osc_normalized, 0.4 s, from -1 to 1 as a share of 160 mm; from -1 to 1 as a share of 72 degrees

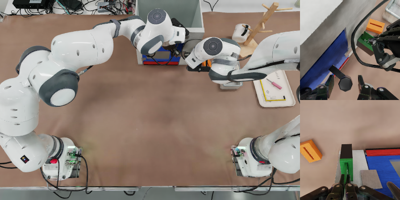R 518 -219 161, 48 -1 -88, 1 100 0, 3. L 514 -98 209, 22 -29 -93, -79 -61 0, 46. Camera -89 21 1043, 35 1 -94, 0 -100 -1

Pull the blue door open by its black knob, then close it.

[0.000, 0.000, 0.002, 0.000, 0.000, 0.000, 1.00, 0.000, 0.000, 0.000, 0.000, 0.000, 0.000, -0.07]
